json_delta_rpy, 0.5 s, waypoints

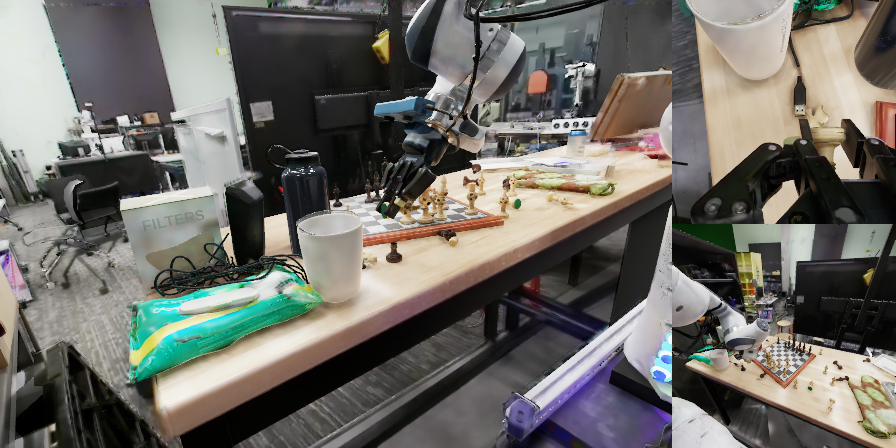R 380 206 100, 11 62 -78, 98 -21 -3, 30. Camera -70 582 273, 82 -48 -31, -53 -84 -9

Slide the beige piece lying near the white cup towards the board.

{"arm": {"position": {"x": -67.4, "y": -26.2, "z": -39.5}, "rotation": {"roll": 0.0, "pitch": -1.7, "yaw": 19.3}, "grip": 0.00}}
